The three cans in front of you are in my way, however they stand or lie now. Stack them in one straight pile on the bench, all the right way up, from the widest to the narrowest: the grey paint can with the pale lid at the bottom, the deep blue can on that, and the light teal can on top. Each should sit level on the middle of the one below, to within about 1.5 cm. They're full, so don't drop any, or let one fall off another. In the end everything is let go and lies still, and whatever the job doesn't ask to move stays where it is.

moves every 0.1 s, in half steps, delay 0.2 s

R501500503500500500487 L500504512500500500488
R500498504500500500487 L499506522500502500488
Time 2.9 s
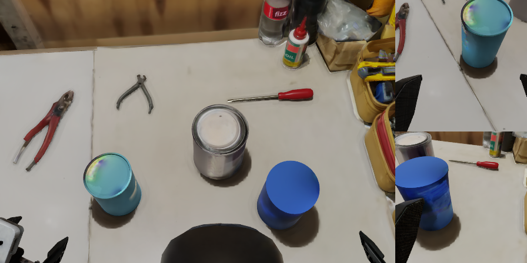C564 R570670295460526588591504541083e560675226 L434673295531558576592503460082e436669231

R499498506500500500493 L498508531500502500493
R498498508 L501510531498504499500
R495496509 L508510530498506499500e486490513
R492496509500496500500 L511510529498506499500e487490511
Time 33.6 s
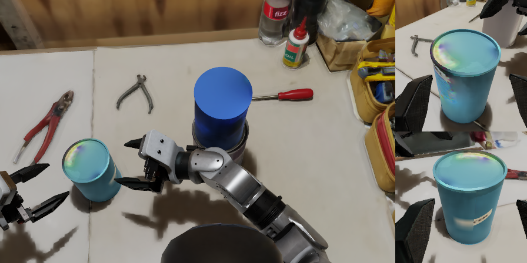C564 R461683326406529517518503598065e537672286 L434683320574525562564501423064e428665253

hold
hold
hold
hold
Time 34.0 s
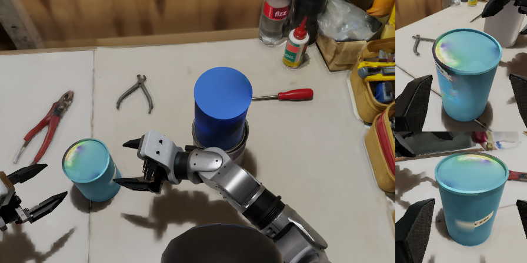C564 R461682326406529516518503598065e537672286 L433683320574525563565501424064e427665253

R497512501 L501512503
R495524501 L501524505
R496522502 L503524502
R497528505 L506530501
R494532503 L508532502
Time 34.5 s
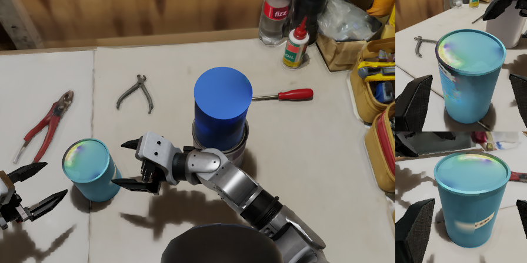C564 R460684326405528517518502598065e536672286 L433684321573524564565502424064e428665254

R492538502 L510538503
R492538502 L510540503
R496530502 L510532503e502500513
R492530502 L513530505e502500513
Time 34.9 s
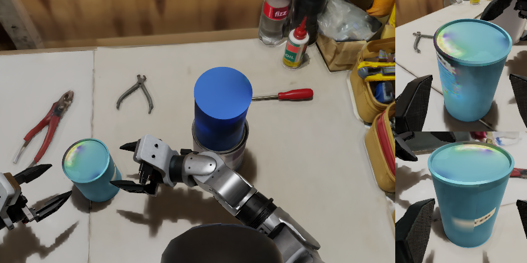C564 R458688326406528517519502598065e534673286 L434689322573524564565501424064e429667256

R487526502 L517528507
R483528502 L519528511
R486526504 L518528508
R492520502 L513524505
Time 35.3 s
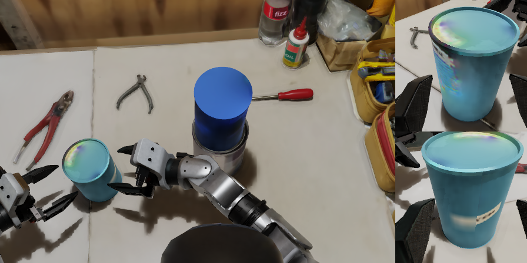C564 R456692327406528517519502598065e531672285 L436693323573524563565502424064e430668258

R491514504 L515518506
R488510505 L517514507
R485510505 L520512509
R490510506 L520510509
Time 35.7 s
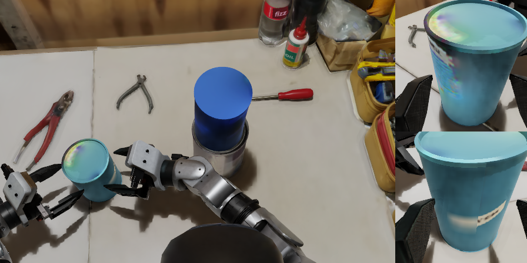C564 R454695327406529517518502598065e527671286 L437696325573525564565501424064e431669260

R492506498500498500500 L520508505500506500500
R493502492 L519506499498508499500
R491498488499496502500 L520506497498508499500e498494503
R488496484499494502500 L521506496498508499500e496494502
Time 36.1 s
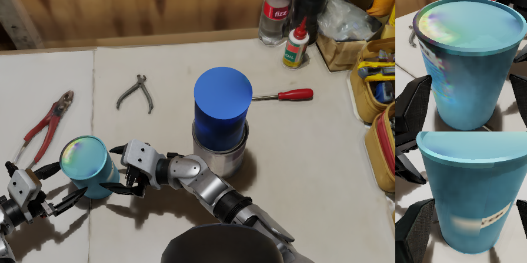C564 R452695328406528518519501598065e524668287 L438696326572525564566502425064e432670260

R488496481500492504500 L524506495499510497500
R486494480500492504500 L524506495500510496500
R482494478500492504500 L525506493499510497500
R482492476498490503500 L525506493499510497500
